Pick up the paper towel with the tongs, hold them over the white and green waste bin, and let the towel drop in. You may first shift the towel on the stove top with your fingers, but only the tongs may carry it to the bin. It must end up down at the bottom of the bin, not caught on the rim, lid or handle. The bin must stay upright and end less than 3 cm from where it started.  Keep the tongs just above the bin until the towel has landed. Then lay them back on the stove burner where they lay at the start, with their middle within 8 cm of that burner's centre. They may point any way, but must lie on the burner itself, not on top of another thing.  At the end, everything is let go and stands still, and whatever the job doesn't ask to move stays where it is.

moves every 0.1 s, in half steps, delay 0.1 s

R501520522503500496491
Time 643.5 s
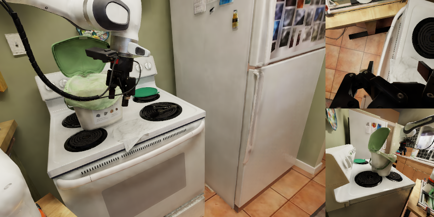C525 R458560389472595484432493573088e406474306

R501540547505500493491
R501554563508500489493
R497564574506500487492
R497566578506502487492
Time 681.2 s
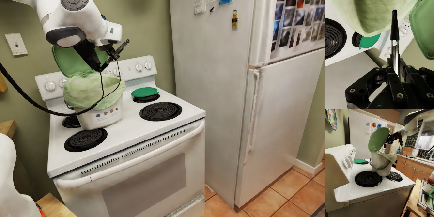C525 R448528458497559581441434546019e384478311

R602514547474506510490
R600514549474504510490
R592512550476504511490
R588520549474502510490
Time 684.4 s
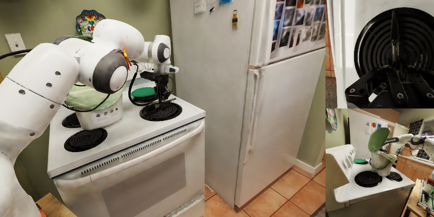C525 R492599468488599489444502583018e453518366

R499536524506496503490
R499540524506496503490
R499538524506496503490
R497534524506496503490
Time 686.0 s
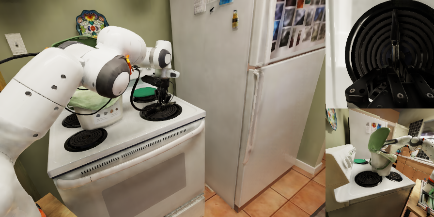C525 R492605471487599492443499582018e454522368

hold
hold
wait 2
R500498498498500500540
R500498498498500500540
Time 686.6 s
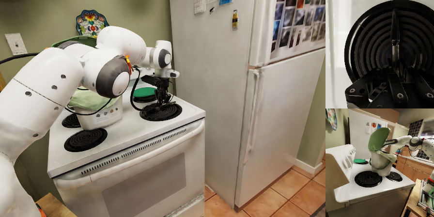C525 R492605471487599492443499582018e454522368

R500498498498500500540
R499500496498500500540
R499500496498500500540
R499500496498500500540
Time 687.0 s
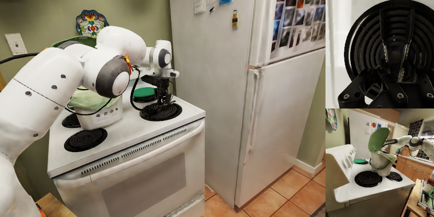C525 R492605472487599492443499582055e453522368

R499500496498500500532
R499500496498500500524
R501500496498500500514
R501500496498500500505
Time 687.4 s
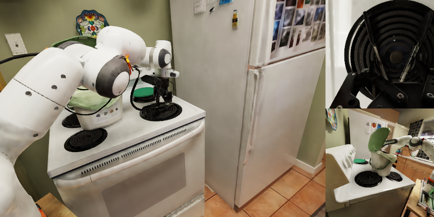C525 R492605471487599491443499582088e453522368

hold
hold
hold
hold
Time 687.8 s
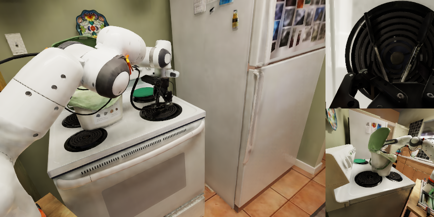C525 R492605471487599491443500582088e453521368

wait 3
R500460498
R501418496
R496384485
R490362472
R483354461
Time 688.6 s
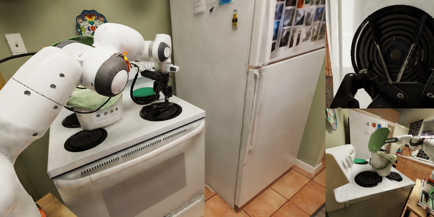C525 R493595470488599490443501582088e452520368

R479356452
R484400459
R486446470
R489484478
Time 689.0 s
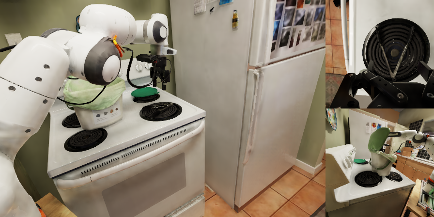C525 R491574466489599491444501583088e449512364

R490506484
R490510486
R490508486
R492504489
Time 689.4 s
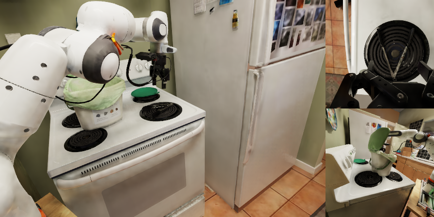C525 R491574465488599491443501582088e449511363

R493500493
R494498497
R496498501
R497500504
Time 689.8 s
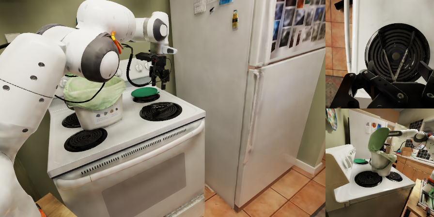C525 R490575464486599490443500582088e449509362

R499502504
R501502504
R504502503
hold
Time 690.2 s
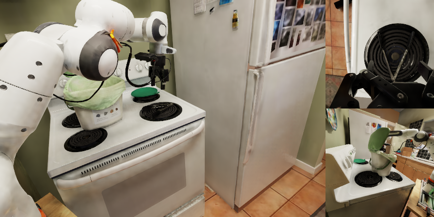C525 R490575464487599491442500582088e449508361

hold
hold
hold
hold
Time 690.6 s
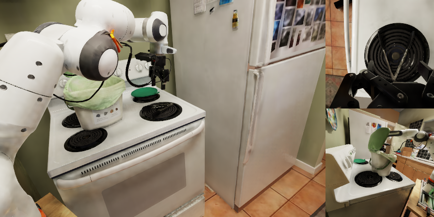C525 R490575464487599491443500582088e449508361

hold
hold
hold
hold
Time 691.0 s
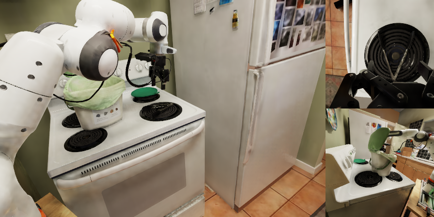C525 R490575464487599491443500582088e449508361

hold
hold
hold
hold
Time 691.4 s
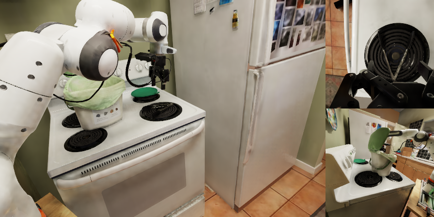C525 R490575464487599491443500582088e449508361

hold
hold
hold
hold
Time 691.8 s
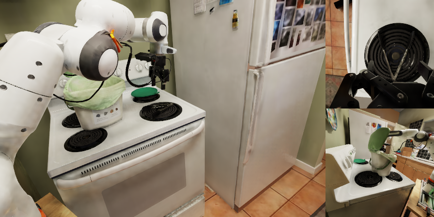C525 R490575464487599491443500582088e449508361

done
